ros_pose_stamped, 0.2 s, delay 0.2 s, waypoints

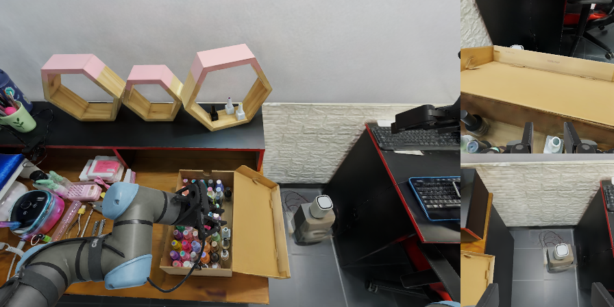R 379 -362 463, 49 1 -87, 0 -100 -1, 88. L 307 37 151, 16 -65 -74, -97 -24 0, 33. Camera 71 -2 791, 59 2 -80, 2 -100 -1
right_pose: {position: {x: 0.3791, y: -0.3616, z: 0.4628}, orientation: {x: -0.968, y: 0.000, z: -0.252, w: 0.006}}
right_gripper: {position: 0.0876}
left_pose: {position: {x: 0.3067, y: 0.0374, z: 0.1506}, orientation: {x: 0.733, y: -0.576, z: 0.285, w: 0.222}}
left_gripper: {position: 0.0326}

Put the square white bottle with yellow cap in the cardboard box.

left_pose: {position: {x: 0.4070, y: 0.0147, z: 0.2179}, orientation: {x: 0.862, y: -0.347, z: 0.344, w: 0.133}}
left_gripper: {position: 0.0335}
